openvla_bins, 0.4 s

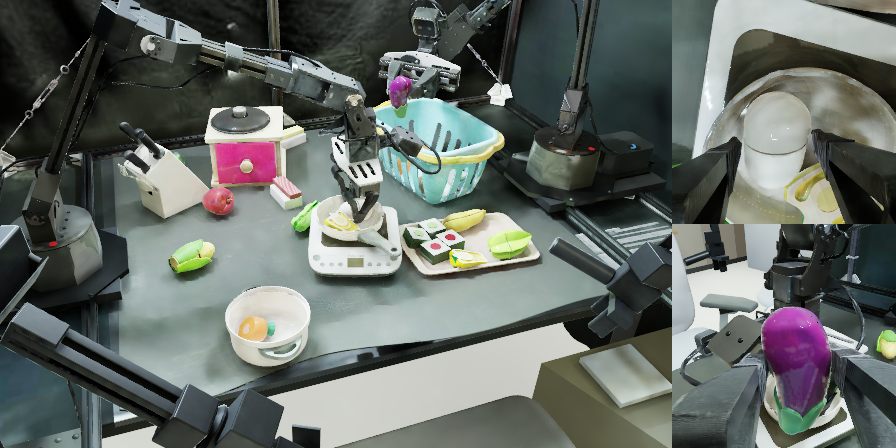R 113 -233 1077, -44 47 -76, -90 -26 36, 32. L 31 -24 1073, 6 78 62, 29 58 -76, 40. Camera 635, 0 -83 -56

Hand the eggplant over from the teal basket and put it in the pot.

128 128 128 128 128 128 60 127 129 128 128 128 128 167
